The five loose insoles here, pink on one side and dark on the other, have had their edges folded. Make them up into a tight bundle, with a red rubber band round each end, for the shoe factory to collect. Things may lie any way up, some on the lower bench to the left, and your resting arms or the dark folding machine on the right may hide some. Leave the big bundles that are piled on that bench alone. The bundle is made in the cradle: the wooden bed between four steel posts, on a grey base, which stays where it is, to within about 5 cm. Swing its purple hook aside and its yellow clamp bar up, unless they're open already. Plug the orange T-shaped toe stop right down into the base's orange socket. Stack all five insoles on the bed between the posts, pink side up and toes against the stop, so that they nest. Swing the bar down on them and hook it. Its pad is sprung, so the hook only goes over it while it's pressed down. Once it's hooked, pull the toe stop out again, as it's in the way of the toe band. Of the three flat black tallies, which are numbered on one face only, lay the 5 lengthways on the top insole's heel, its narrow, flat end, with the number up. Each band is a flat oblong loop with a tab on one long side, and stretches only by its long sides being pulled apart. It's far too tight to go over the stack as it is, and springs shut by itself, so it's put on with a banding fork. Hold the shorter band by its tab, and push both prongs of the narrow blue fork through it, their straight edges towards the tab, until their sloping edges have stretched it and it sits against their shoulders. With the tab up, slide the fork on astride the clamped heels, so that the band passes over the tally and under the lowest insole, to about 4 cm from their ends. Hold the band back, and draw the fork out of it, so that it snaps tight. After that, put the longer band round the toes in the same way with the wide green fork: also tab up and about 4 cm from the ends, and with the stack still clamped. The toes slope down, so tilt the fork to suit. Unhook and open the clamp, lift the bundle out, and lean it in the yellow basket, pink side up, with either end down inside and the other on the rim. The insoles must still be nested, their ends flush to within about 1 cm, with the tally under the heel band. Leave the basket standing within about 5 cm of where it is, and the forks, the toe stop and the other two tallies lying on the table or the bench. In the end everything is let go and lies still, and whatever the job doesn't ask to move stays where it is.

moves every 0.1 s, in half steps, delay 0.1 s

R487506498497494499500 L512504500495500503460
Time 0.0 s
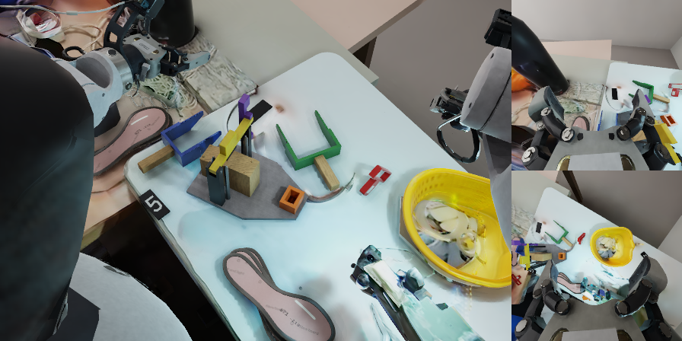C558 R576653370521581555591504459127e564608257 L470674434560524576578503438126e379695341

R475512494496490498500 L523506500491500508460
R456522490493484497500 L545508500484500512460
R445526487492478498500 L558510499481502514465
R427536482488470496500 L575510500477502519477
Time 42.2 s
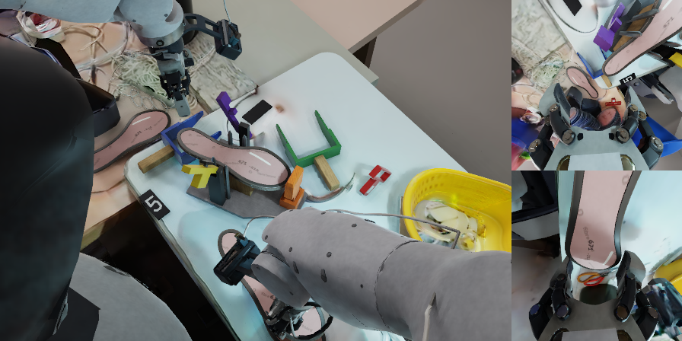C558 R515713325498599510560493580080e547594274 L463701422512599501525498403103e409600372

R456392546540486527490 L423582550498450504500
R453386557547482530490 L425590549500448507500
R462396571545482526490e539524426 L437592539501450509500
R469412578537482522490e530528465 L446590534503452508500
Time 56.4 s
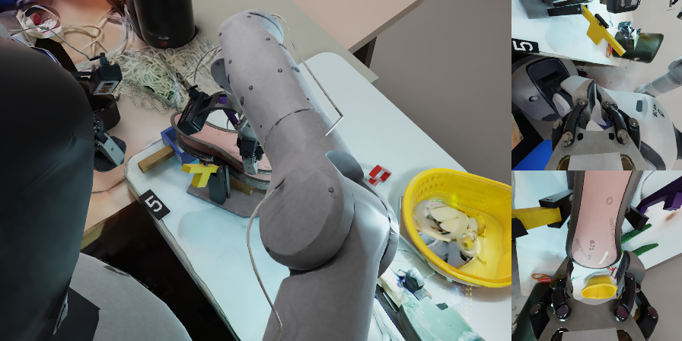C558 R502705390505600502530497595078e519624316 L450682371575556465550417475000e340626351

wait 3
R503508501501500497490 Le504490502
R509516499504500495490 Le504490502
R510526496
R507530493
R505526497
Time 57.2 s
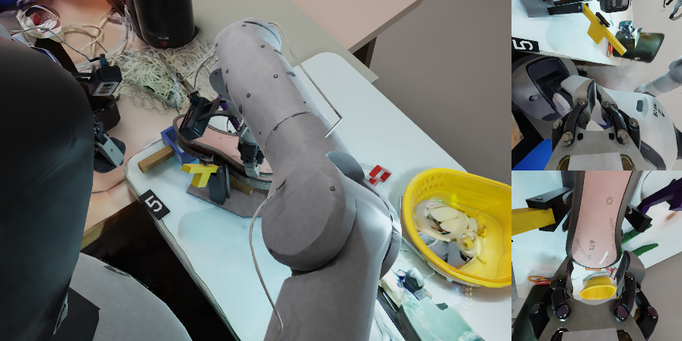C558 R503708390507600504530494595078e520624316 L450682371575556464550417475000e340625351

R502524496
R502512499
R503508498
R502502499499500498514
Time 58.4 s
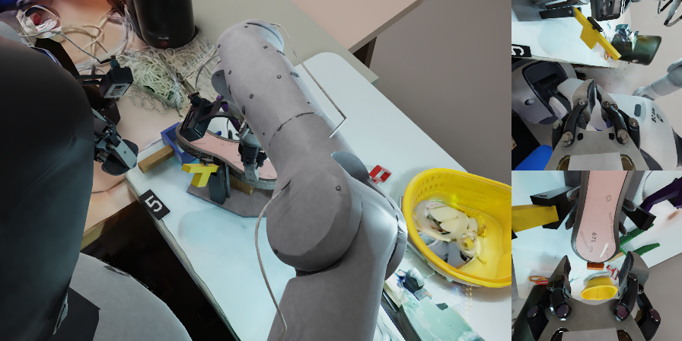C558 R503705389505600504531494595088e523622314 L457681369576555466549417475000e346616356

R504440488518514536460 L574510452
R512450481522516547460 L568518453
R511460479524518553460 L558524461
R515468474523520556460 L541526472
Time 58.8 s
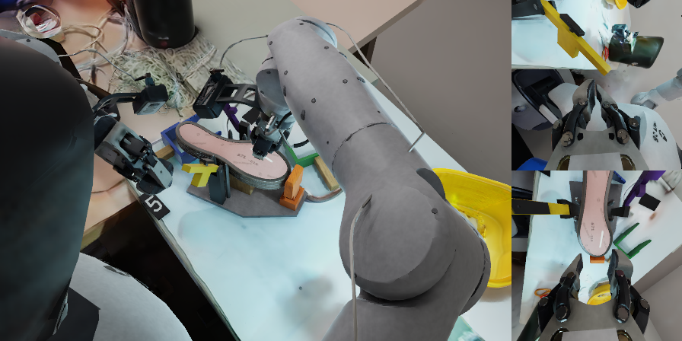C558 R504695388479596519543491590038e539615303 L470683362576555465549417475000e358607363

R509470476524518558470 L528522478
R509474476522516555488 L514512489
R509478476519516549500 L504504495
R505484481516512537500
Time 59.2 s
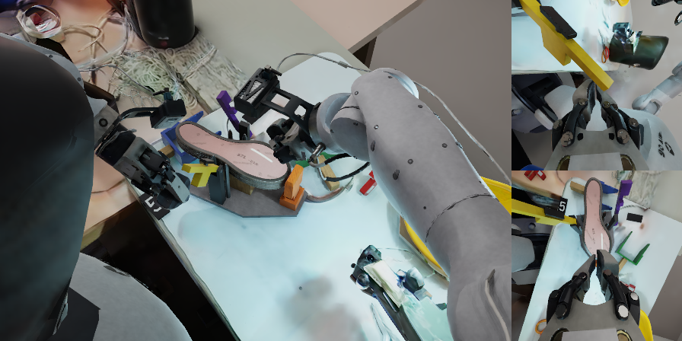C558 R507688384446573541558497581000e559620286 L475687358575556465550417475000e366606368

R502488485512510528500
R498494489505504516500e510502482
R499500494e500492496
hold
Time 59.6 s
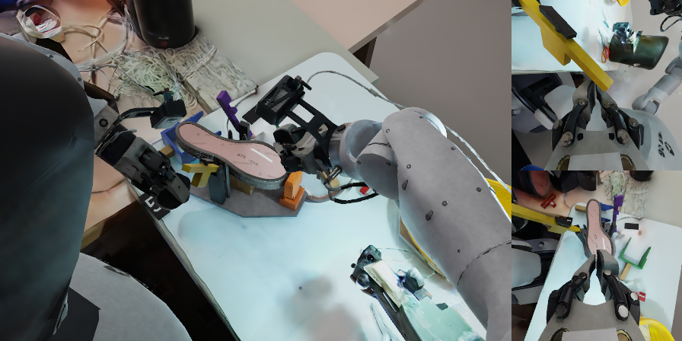C558 R507687382439564547562500579000e564624279 L475687358575556464550417475000e366606368

hold
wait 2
L505494508
L511488517
L516482525
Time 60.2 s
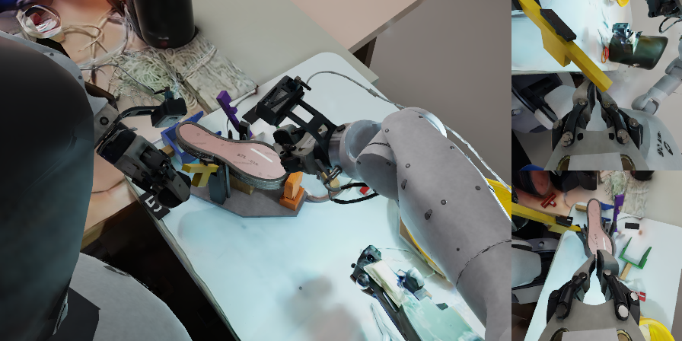C558 R507687382439564547562500579000e564623279 L476686359575555464550417475000e366606368

L514482527
Re493484504 L517480534
Re492482505 L518480541
L527480554
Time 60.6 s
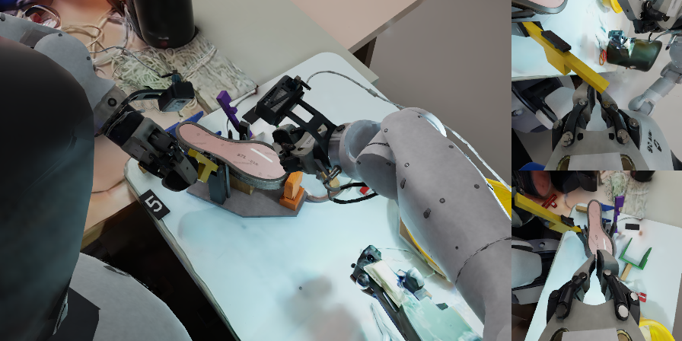C558 R507686382439564547561501579000e564622280 L479682365575555464550417475000e369604369

L531484565
L535494572501498502500
L535502575
L535512575504498507500
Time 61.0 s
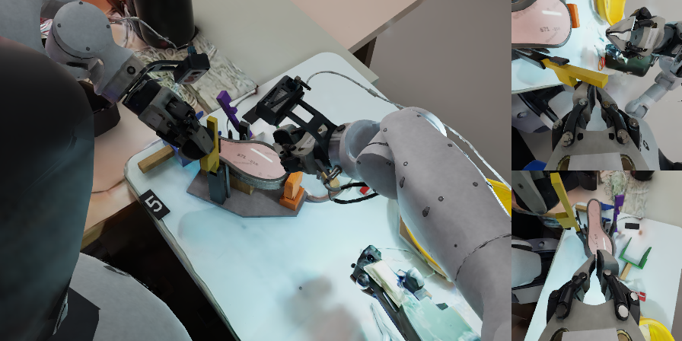C558 R507687382439564547562500579000e563621280 L485680377575556464550417476000e377603372

L535518575507498512500
L534522570508500514500
Re495488503 L534526570507500515500e564520519
Re493488504 L529536566507498515500e563528518
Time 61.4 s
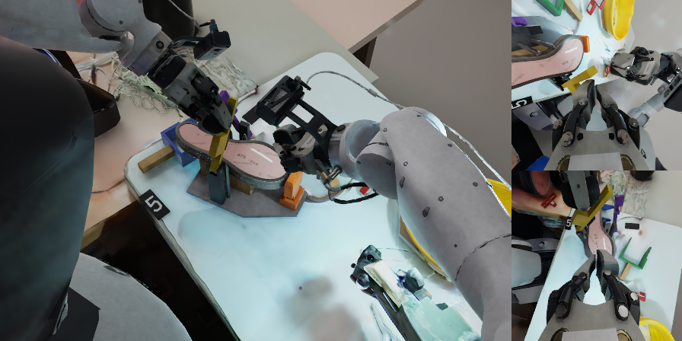C558 R507687382439564547562500579000e563621280 L491683391570563467556422472000e390605375

L528542560507498512500
R488500507 L520544544505500511500
R475500513 L514540534504500510500
R455502523 L501522525504500507500
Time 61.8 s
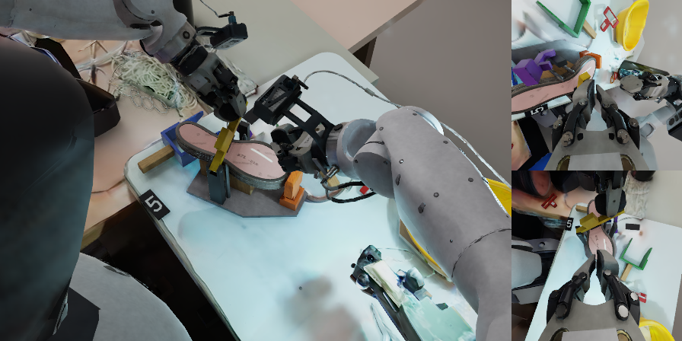C558 R505686383439564547561501579000e561619282 L496691402565570470563428470000e400610378

R444504530 L491506520
R428506535 L476490522504500502500
R422506541 L466482526506498501500
R426504536 L460488541514498500500
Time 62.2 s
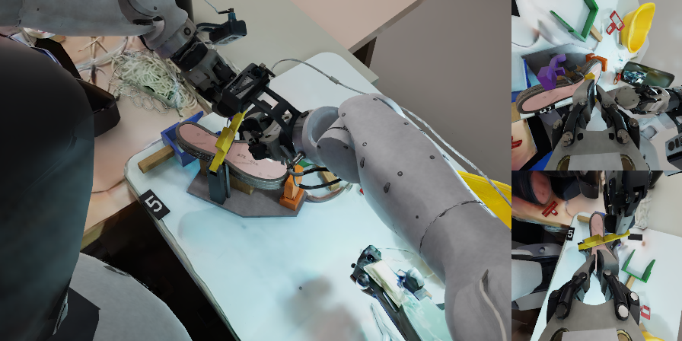C558 R493687389439564547562500579000e556619289 L494691406563572471564431468000e401611378

R437504532e456492544 L458500550523498500500
R459508525e464492534 L453508557527498498500
R478514521 L449510558527498498500
R499522522 L457512548523498500500
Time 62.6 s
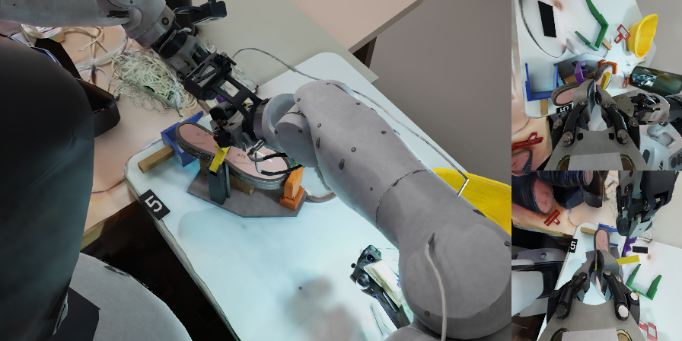C558 R481688395439564547561501579000e549618297 L485692416564575484564436457000e396608377

R507532522 L470514535516498499500
R511534517 L487526517509498499500
R510530513e483502515 L496540509
R508526509e481496514 L502544499
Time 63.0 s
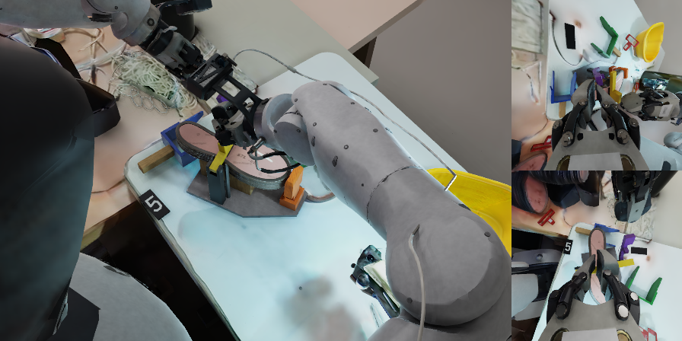C558 R481693399438563547561501579000e546621301 L480696423565575492564440452000e393609377

R510530508 L505540497
R509524504 L514522492e505514504
R507518500 L521508489e504508502
R507518496 L528490488
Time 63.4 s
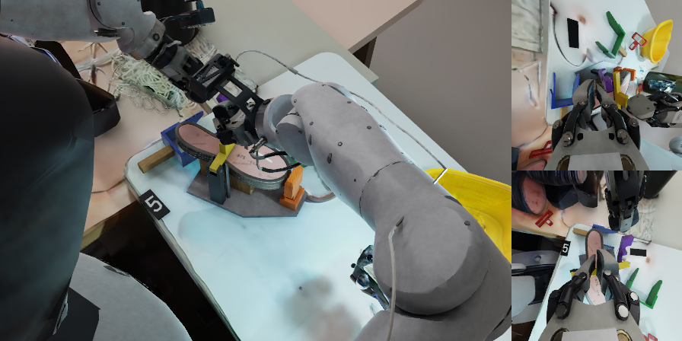C558 R482694400438562548561500579000e544620302 L482701421565576492564440452000e395612379

R507518496e487488506 L526486489
R507518496e484486505 L527484486
R508518495497500495500 L529482487
R508518495 L529484487
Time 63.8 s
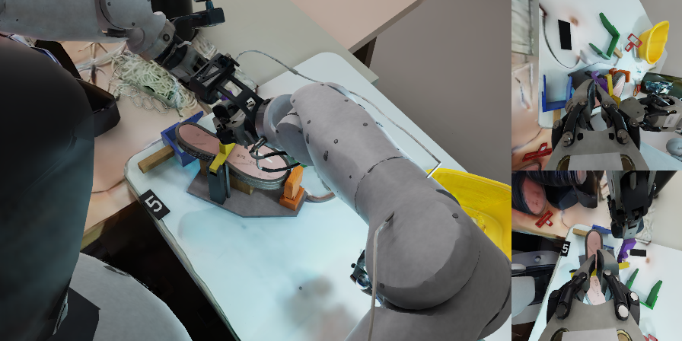C558 R482694401438562548561500579000e542619303 L486699419564576492565440452000e396611378

R507518493 L531486485
R507518493 L529488487
R508518495e489492505 L528490488
R508518495e489492505 L518492491
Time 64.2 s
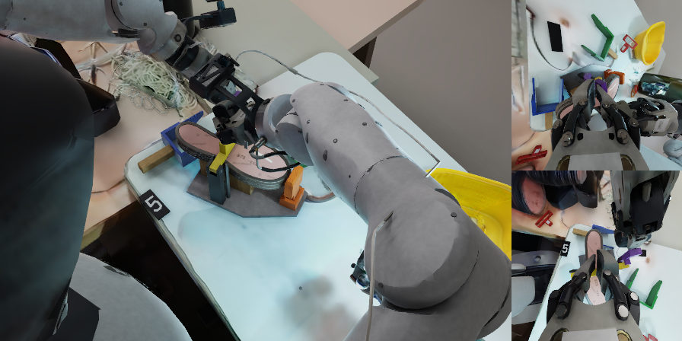C558 R482694401438562548562500579000e542618303 L491697417565576492564440452000e398610378

R508518495497500495500 L510494496
R507518493 L504496500
R507518493 L502498499
R507518493
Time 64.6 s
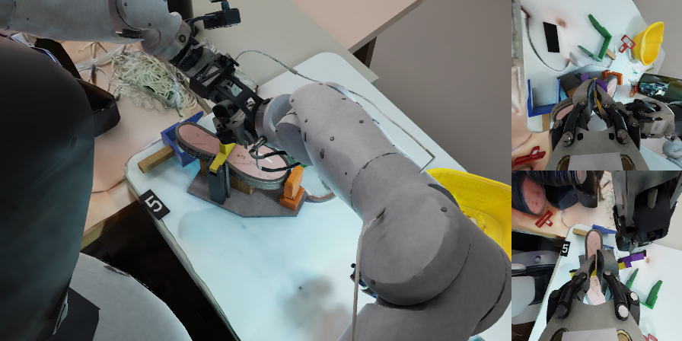C558 R482694401438562548561500579000e541617303 L493697416565576492564440452000e399610378

R507518493
R507518493
R507518493
R507518493
R507518493
R507504493 L492490505
R507490493 L480482510
R508476495 L465476512503506501500
R508464497 L455478511507510503500
R520476495502498499540 L457486499511522507500
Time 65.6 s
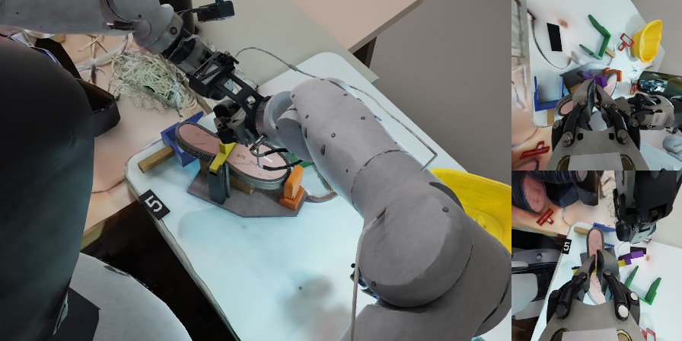C558 R483691399439564547561501579000e541615302 L488693418564576491563442448000e396608377

R530494488501496502540 L463496483512532509500
R549516481501494502540 L463506467516544511540
R561530476501492502538 L459514460523552514540
R580544469499490503525 L455520455524558516540
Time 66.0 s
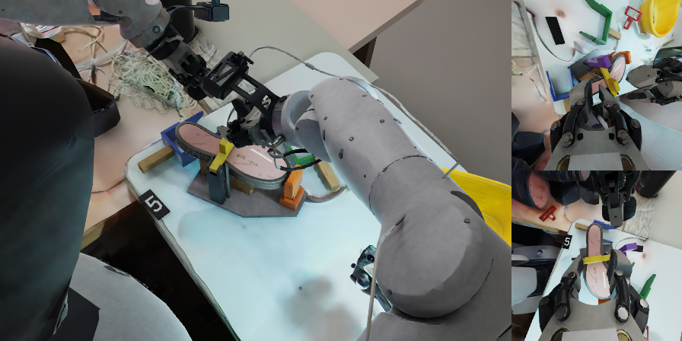C558 R489691396437563544557500582048e545615299 L481693413556581484550452428019e394605376

R592548466500490504513 L456522452524560516520
R600550464502490503500 L454528453524558516508
R599552462502490503500 L457530454524558516500
R584544469499492503500 L456538452522560517500
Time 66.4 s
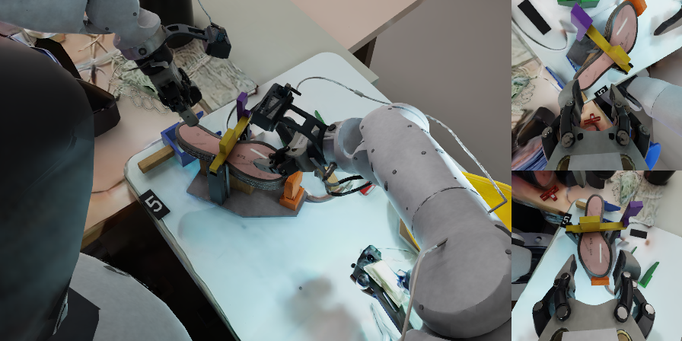C558 R508701388431561538548500588067e553623295 L471698403536591480513473405049e395601374

R574538475499494503500e514530496 L458540451522560517500e498496497
R553526483501494502500e504516502 L457546449524560516500e494500499
R545526486 L461548449523560514500
R522514493 L457554446521560515500
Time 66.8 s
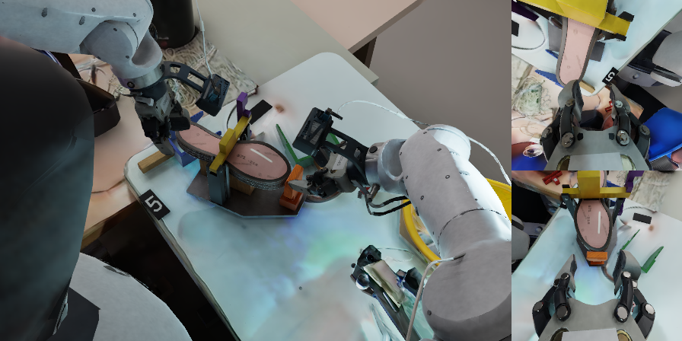C558 R519706383428560535544500590067e556627294 L462707394517597485473490404049e396600373

R511506498 L458558448521560515500
R504502500e486488511 L462558450518554514500
R504504500e483484515 L466558453517548513500
R504504500 L473546465512536509500
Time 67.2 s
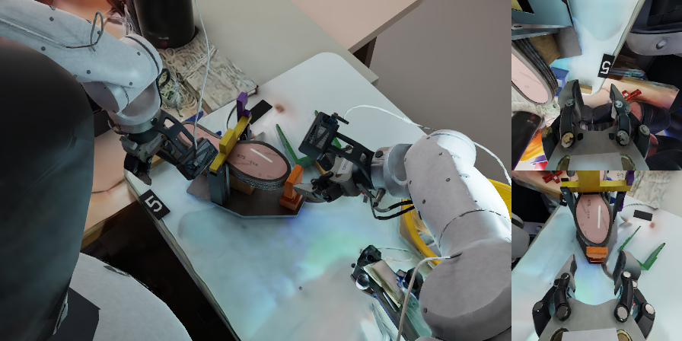C558 R519707383428560535544501590067e555628294 L455717387505600496442499419049e397600374

R503502501 L479536470507526507500
L487520487505512504500
Re493494507 L493508493
Re493494507 L497502502
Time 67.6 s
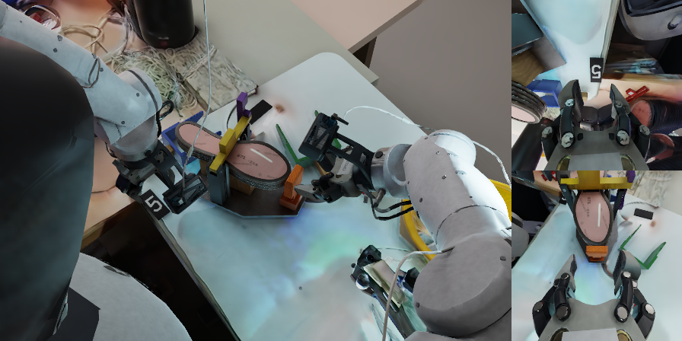C558 R520708383428560535544501590067e554626295 L452722382501600500430501429049e399601374

L498502504
L498502504
L498502504
L498502504
L498502504
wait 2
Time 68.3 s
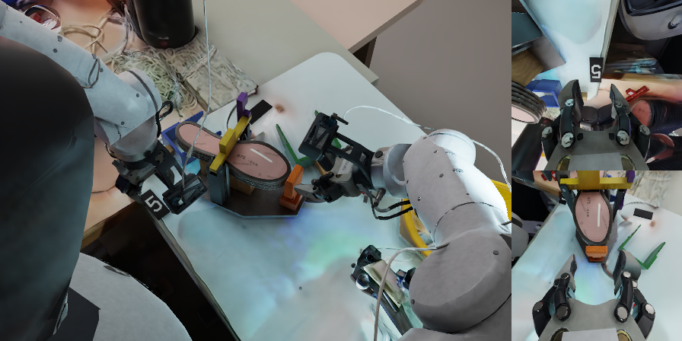C558 R520708383428560535544500590067e553626296 L452723382501600500430501429049e399602375

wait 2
R498510501 L500514500500504500500
R496522505 L502526499500508500500
R492538505500498500500 L502542496498508501500
R487548506 L505550497498506501500
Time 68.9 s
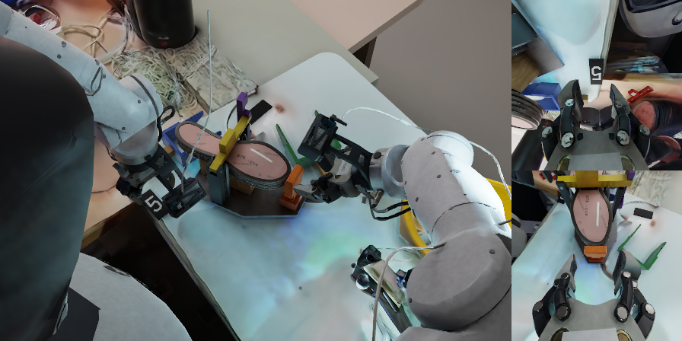C558 R519711384428560535544500590067e552627298 L452727383500600501427501432049e401605376

R486542504e477518528 L502544496
R486534504e475510527 L502536496
R497522499 L502518496
R502510499 L502506496
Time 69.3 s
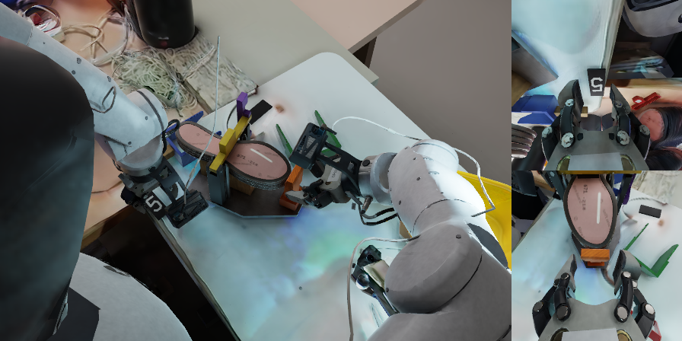C558 R517717385428560535543500590067e549630301 L452734382500600501426501433049e404609377

R502502499500500500460 L501502497499500498460
R502502499500500500460 L501502497499500498460
R502502499500500500460 L499502494498500501462
R502502499500500500460e486494511 L504502500501500497475
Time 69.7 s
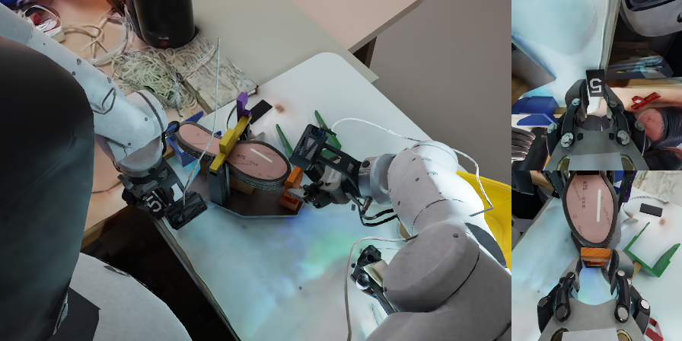C558 R517717385428560535543500590047e549630302 L452734382499600500426500433026e404609377

R502502499500500500460e486494511 L506502501501500497475
R502504499499500498460 L504502500499498498475
R502490499 L506490501
R502476499 L506476501
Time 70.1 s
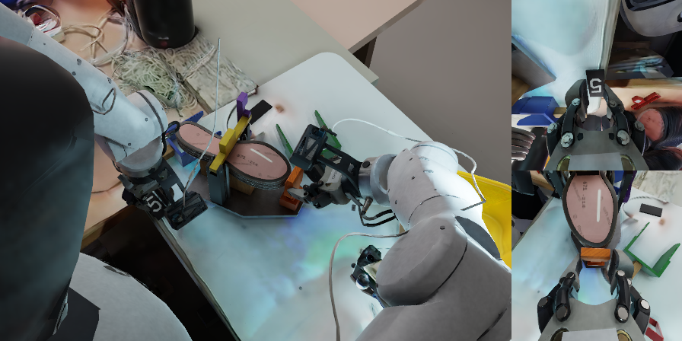C558 R517717385428560535544500590047e547629303 L452734382500600500426500433026e404609377

R502458499 L509454506
R502450499499498498490 L512442511502496499490
R503462493498498489490e480452498 L519438523502494499490
R504476488496496482490e472446501 L524440527501492497490
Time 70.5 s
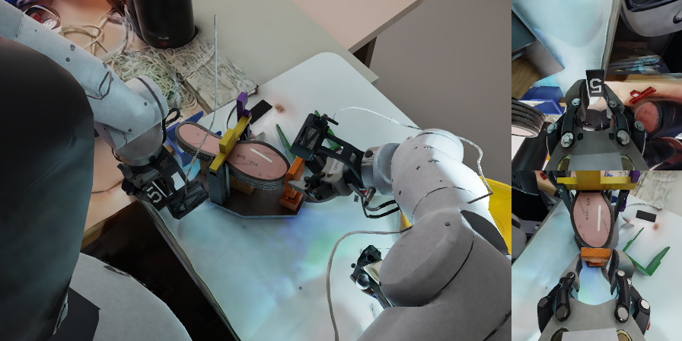C558 R517709385429561534543500590047e546623302 L453726383499600500427499432026e402604375

R506498475492492468490 L534436543502488499490
R510510470491492459490 L540432553502486499490
R507516462487488449490 L549426564503484498490
R509520457486486443490 L551424567504482500490
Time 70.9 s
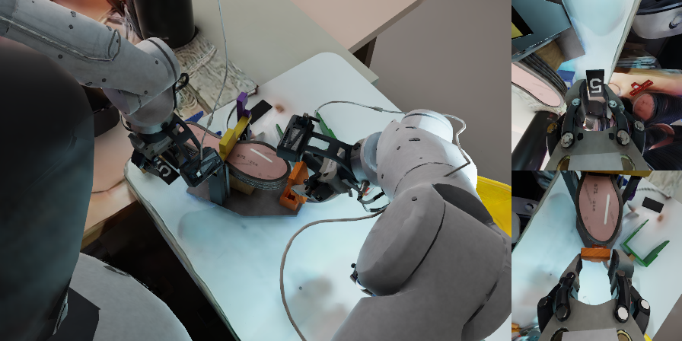C558 R519710379448581526537494593047e535610302 L460712393499600500435499424026e405599373

R509520457485486438490 L548430562504484500490
R511520453484486437490 L544438555502486499490
R511520453484484437490 L534458543502490499490
R511520453484486440490e431478503 L528472537502492499490
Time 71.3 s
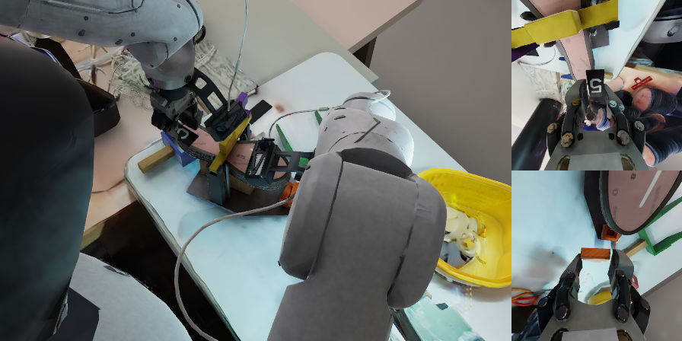C558 R521714372481597515526491596047e520601304 L467701402498600501442500419026e410597371

R511520453484486440490e441490504 L518498522500494500490
R500520455485484441490 L512518516
R499522456485484441490 L505532504
R506520456485484441490e468524517 L503532501
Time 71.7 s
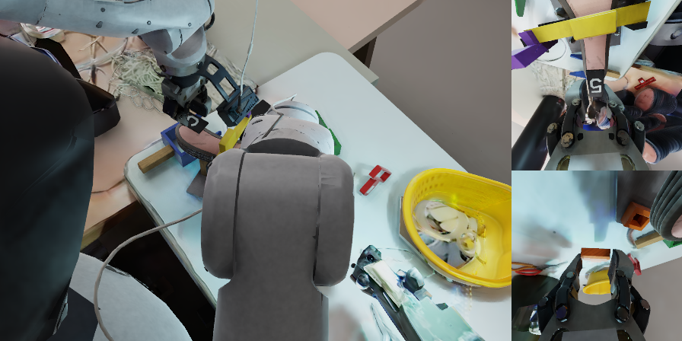C558 R524718363524597504513492599047e505600306 L470702407498600501445500417026e414598371

R503520463487488449490e507530522 L502520499
R491526466488490462490 L503506498
R491536475490492476490 L503500498
R496542482492494484490e519548526 L503498498
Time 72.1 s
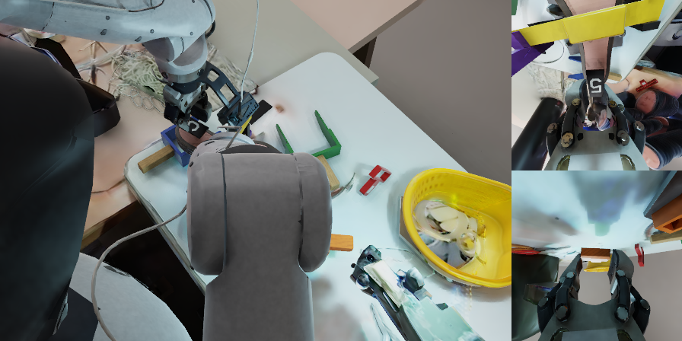C558 R527722356557582500503498600047e502607310 L470705407498600501445500417026e415601372

R496546490497498492490e532548525 L503498498
R492548495 L503498498
R494542499 L503498498
R500536500e539540513 L503498498
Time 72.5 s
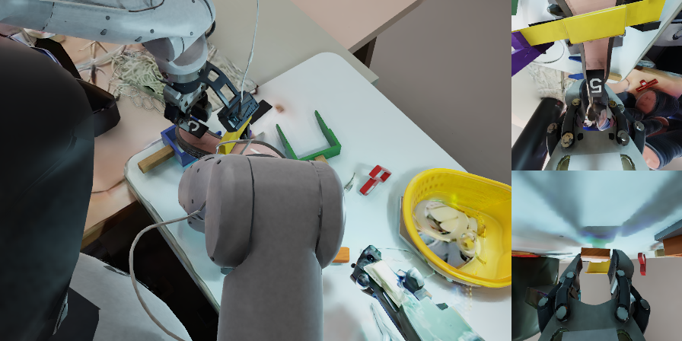C558 R526730355560580499502499600047e506614314 L470705407498600501445500417026e415601372

R500522500e536528508
R495512496
R496502500
hold
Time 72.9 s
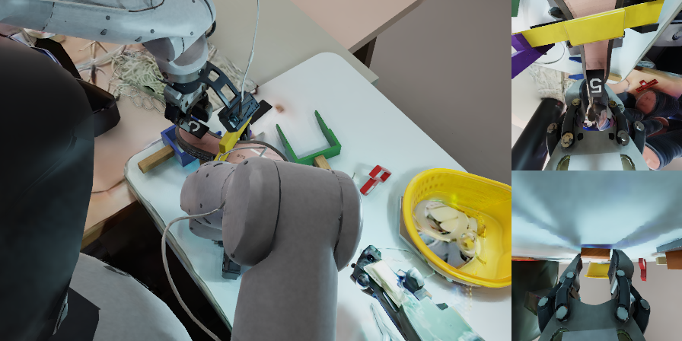C558 R526733355560580499502499600047e509618315 L471705407498600501445500417026e415601372

hold
R500500500500500500516 L500510500501498502490
R500500500500500500516 L499518498
R500500500498500501514e536514501 L496526498498500504490
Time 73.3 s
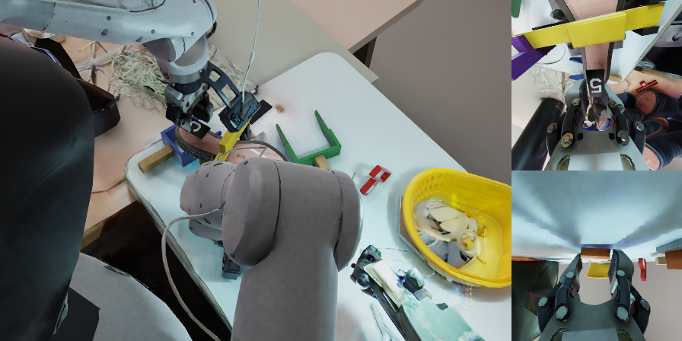C558 R526733355560580499502499600053e510618315 L471706407499600501445500416026e415601372

Re547520499 L493528500
R492492498 L497524502
R485480498 L498520501
R486450497507506503500e525472484 L498512501
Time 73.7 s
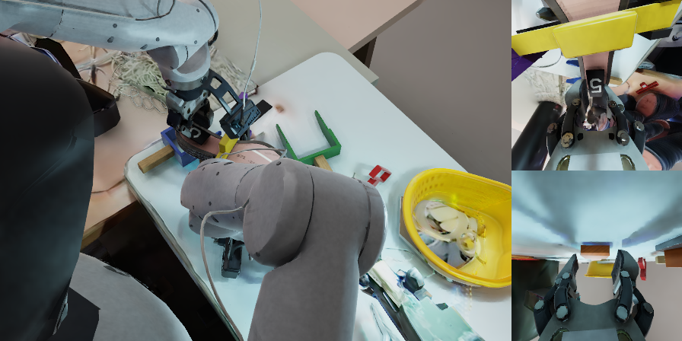C558 R525731355560580499502500600061e516618314 L471710407497600500445499416026e416603373

R487430494511512503500e532458476 L497506499
R488440491519522507500 L497506499501500502514
R488458491524526509500 L498506501501500502510
R497472488530536510478 L497506499501500502508
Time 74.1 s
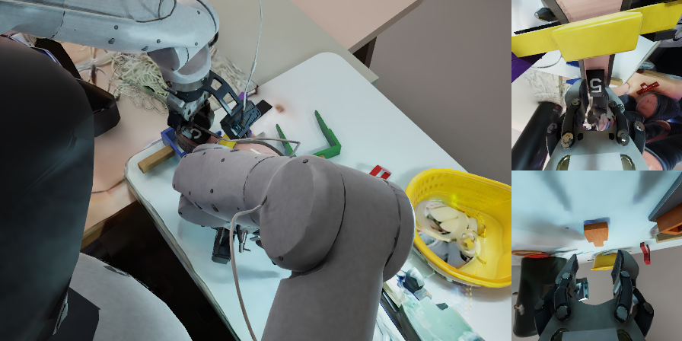C558 R523720353557582501517488598061e520611310 L471710407497600500445499417035e417604373

R500478488533542512478 L496504500
R504482491537546515485 L496488500
R505484497540546515500 L497474502
R508490502540548515500 L497456502502496499500
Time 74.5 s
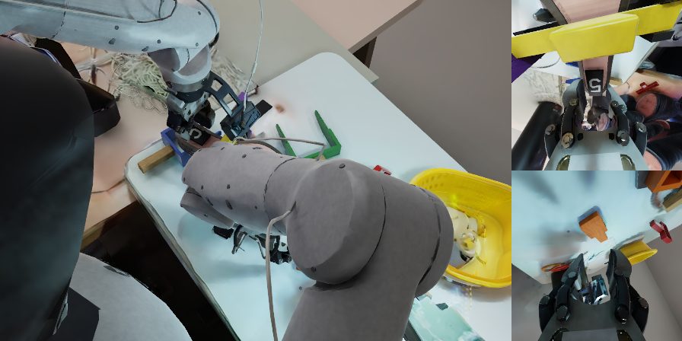C558 R523717352551586505545469584040e526607306 L471709406497600500445499417035e416603372

R509492504540548515500 L494446501502492496500
R514494510540548515500 L489458502503486493500
R516496514539548513500 L488474503505482492500
R519500519537548515500 L476492499504472488510
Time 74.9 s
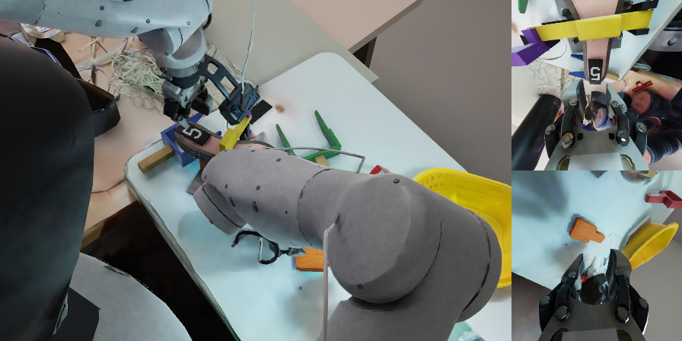C558 R526715355545588515573454550040e534606301 L471701406501600502451502413035e412597370

R518506522538546516500 L470498497507462481510
R522508528538548516500 L462508495509450476506
R523510530538548516500 L459516490508444471500
R528512537539548518500 L455528488508442471500
